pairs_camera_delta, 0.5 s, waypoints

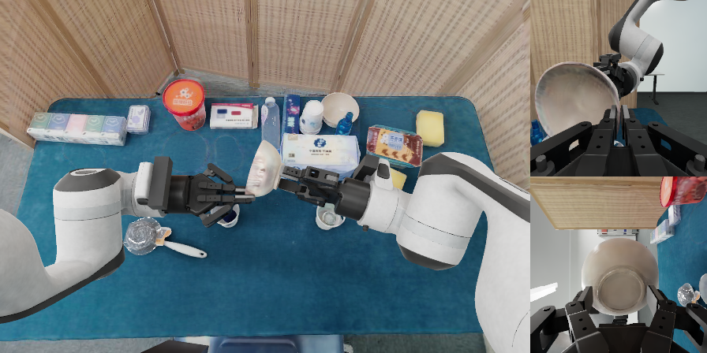R 41 5 609, -95 -29 12, 1 36 93, 62. L -39 36 599, 100 1 -1, -1 93 -37, 6. Camera 858, 1 -36 -93

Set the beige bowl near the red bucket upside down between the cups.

R: position x=-3 y=-3 z=+2 rotation rx=+0.0 ry=+0.1 rz=+0.5 grip=+1 | L: position x=+0 y=-1 z=+0 rotation rx=+0.4 ry=-0.2 rz=+0.1 grip=-6
